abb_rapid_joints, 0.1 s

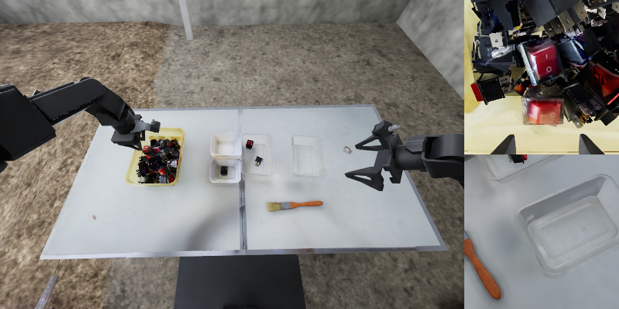R joints 1 47 3 -95 -49 52 52, 455 -299 195, 34 54 -77, 85 -53 -1, 99. L joints 56 -41 -75 55 16 -66 -27, 571 347 99, -1 -5 -100, -100 1 1, 38. Torso joints 40. Base. Camera 220 27 640, 49 1 -87, 0 -100 -1
T_ROB_R: MoveAbsJ [0.9,47.3,2.6,-95.2,-48.6,52.2,51.8], vmax, fine, tool0;
T_ROB_R: g_MoveTo 99.1;
T_ROB_L: MoveAbsJ [55.7,-41.2,-74.9,54.9,15.6,-65.9,-27.0], vmax, fine, tool0;
T_ROB_L: g_MoveTo 37.9;
Set_torso [40.0];
Set_base [0.0,0.0,0.0];

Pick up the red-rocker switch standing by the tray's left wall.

T_ROB_R: g_MoveTo 99.0;
T_ROB_L: MoveAbsJ [55.7,-41.0,-74.9,54.5,15.6,-65.9,-27.0], vmax, fine, tool0;
T_ROB_L: g_MoveTo 37.5;
